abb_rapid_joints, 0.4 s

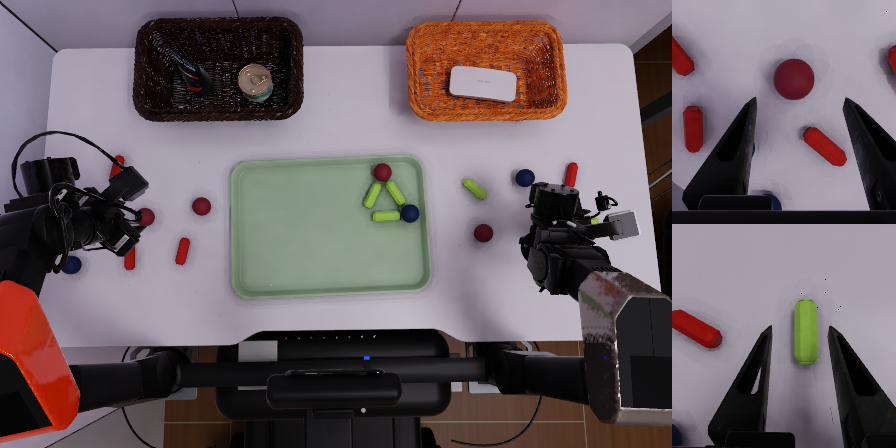R joints -2 96 -30 -6 -46 64, 264 -472 53, 26 -78 -57, -97 -21 -14, 35. L joints 12 95 -64 43 -12 56, 284 355 83, 29 -14 -95, -73 -68 -12, 54. Camera 145 -2 874, 15 -1 -99, -2 -100 0
T_ROB_R: MoveAbsJ [-1.9,95.8,-30.4,-5.7,-46.1,64.0], vmax, fine, tool0;
T_ROB_R: g_MoveTo 34.8;
T_ROB_L: MoveAbsJ [11.8,94.9,-64.0,42.6,-11.6,55.7], vmax, fine, tool0;
T_ROB_L: g_MoveTo 54.0;

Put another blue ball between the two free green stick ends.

T_ROB_R: g_MoveTo 35.8;
T_ROB_L: MoveAbsJ [28.1,100.8,-68.1,43.3,-10.4,63.1], vmax, fine, tool0;
T_ROB_L: g_MoveTo 54.2;
